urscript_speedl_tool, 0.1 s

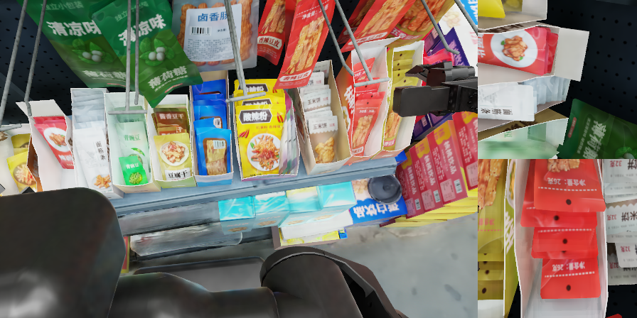R 370 541 368, -9 78 62, -11 -63 77, 40. L -425 580 159, 35 39 85, 92 -33 -23, 90. Camera 753, 1 94 35, 100 -1 0

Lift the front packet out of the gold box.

speedl(in_tool([-0.012, 0.012, 0.054, 0.08, -0.05, -0.04]), a=5) # right
rq_move(160) # right
speedl(in_tool([0.022, 0.061, 0.017, -0.18, 0.16, -0.22]), a=5) # left
rq_move(39) # left
